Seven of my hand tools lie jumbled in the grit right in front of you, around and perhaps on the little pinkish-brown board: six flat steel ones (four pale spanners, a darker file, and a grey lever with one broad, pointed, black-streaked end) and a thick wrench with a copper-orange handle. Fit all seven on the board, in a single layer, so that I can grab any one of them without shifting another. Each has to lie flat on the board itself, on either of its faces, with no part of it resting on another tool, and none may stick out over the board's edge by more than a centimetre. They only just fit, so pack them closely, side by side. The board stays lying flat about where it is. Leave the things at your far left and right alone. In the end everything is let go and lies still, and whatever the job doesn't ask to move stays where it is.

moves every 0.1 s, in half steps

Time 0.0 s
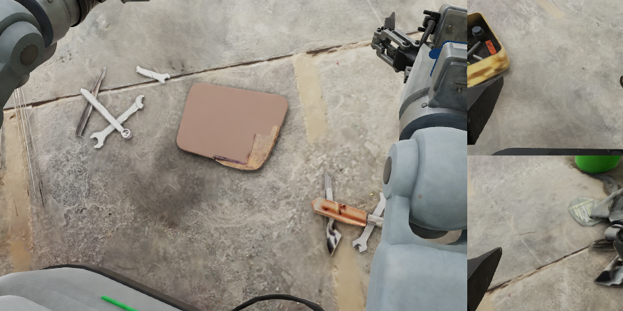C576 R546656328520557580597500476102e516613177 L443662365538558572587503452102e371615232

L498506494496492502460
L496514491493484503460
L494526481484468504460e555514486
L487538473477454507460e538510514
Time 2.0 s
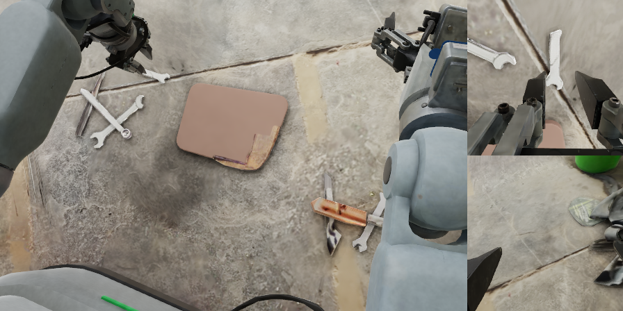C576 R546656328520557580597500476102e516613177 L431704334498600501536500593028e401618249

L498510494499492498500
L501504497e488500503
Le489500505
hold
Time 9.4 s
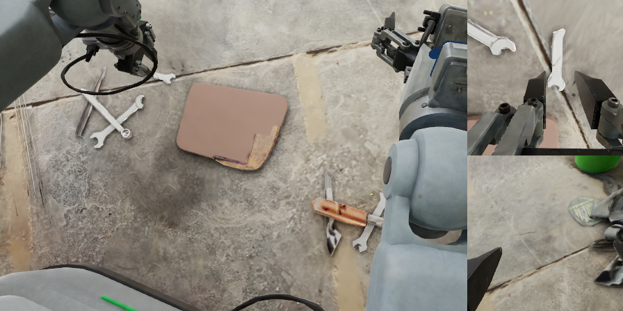C576 R546656328520557580597500476102e516613177 L433705332499600501528499596027e374610267

L500512500
L501510497
L503510497
L504514498498498501500
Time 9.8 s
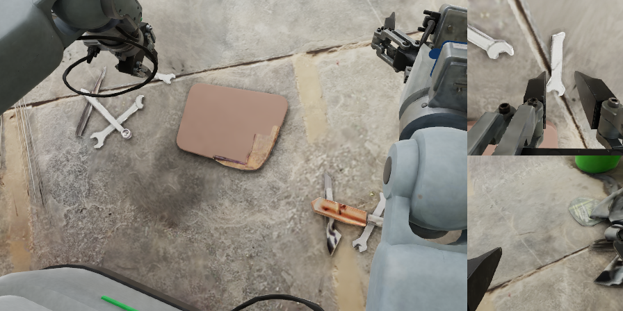C576 R546656328520557580597500476102e516613177 L433707333499600501527499596027e374610267

L503512497e500496511
L502510499e496494510
L495512504
L496512502
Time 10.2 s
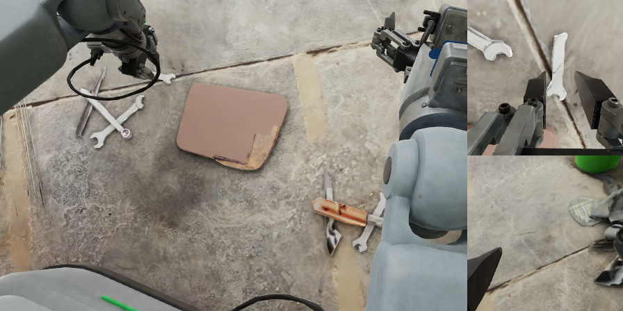C576 R546656328520557580597500476102e516613177 L433710333499600501526500597027e375610268

L502512499
L506512498
L503510497
L501508497
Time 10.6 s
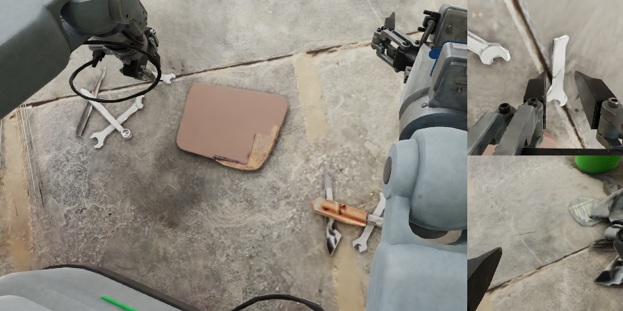C576 R546656328520557580597500476102e516613177 L433712333498600501526500597027e376610268

L504506498
L504504498
L504504498
L504502498
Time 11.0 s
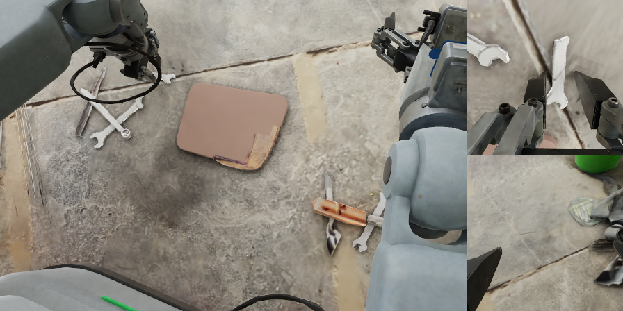C576 R546656328520557580597500476102e516613177 L433713333498600501526500597027e376610268

L504502498e493496505
L504500498e493496505
hold
hold
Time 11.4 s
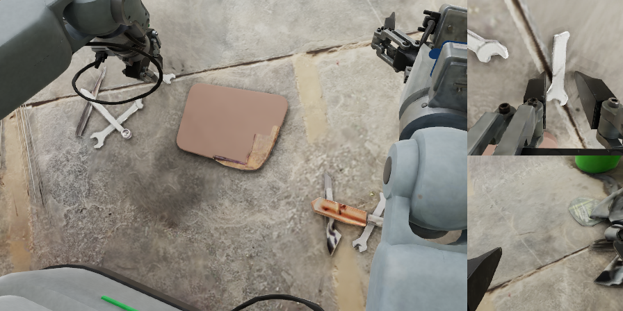C576 R546656328520557580597500476102e516613177 L434713333499600500526500596027e376610269

hold
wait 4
L499500498500500500473
L500500500500500500473
L502500499499500498484
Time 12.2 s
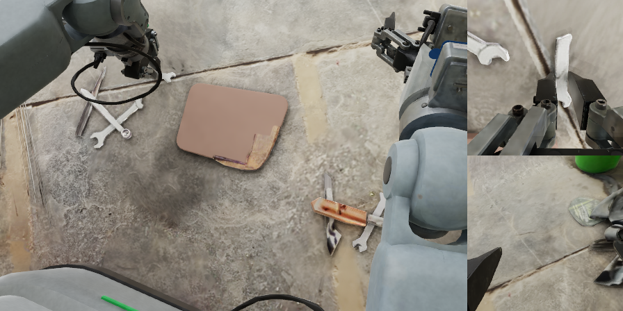C576 R546656328520557580597500476102e516613177 L433713332499600500526500596014e375610269

L502500499499500498487
L500500500500500500487
L500500500502500499487
L500474500
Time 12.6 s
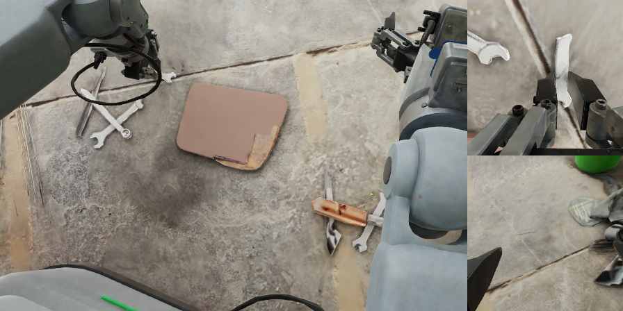C576 R546656328520557580597500476102e516613177 L433712332499600500526500596014e375610269

L500448500
L508442503502508499490
L513450499502516499490
L517466489500534500490
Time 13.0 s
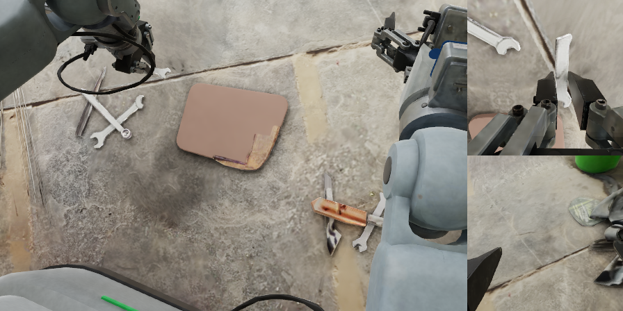C576 R546656328520557580597500476102e516613177 L434702331499600500535500594014e370608270

L521478483502550499490
L523490477502556499490
L523496473500558500490e482478529
L524498475500560500490e486476534
